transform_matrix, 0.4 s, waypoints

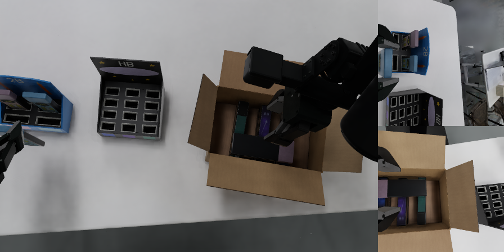R 485 -127 169, -12 31 -94, 97 -18 -18, 54. L 462 325 222, 71 -6 -71, -9 -100 0, 45. Camera 326 28 803, 24 -1 -97, 0 -100 0
right matrix: 0.223 0.967 -0.121 0.485 0.935 -0.177 0.308 -0.127 0.277 -0.182 -0.944 0.169; gripper: 0.054
left matrix: 0.704 -0.085 0.705 0.462 -0.063 -0.996 -0.058 0.325 0.708 -0.004 -0.707 0.222; gripper: 0.045

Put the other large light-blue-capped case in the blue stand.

right matrix: 0.228 0.964 -0.137 0.479 0.935 -0.177 0.306 -0.128 0.271 -0.198 -0.942 0.147
left matrix: 0.703 -0.084 0.706 0.466 -0.060 -0.996 -0.058 0.324 0.709 -0.002 -0.706 0.198; gripper: 0.031
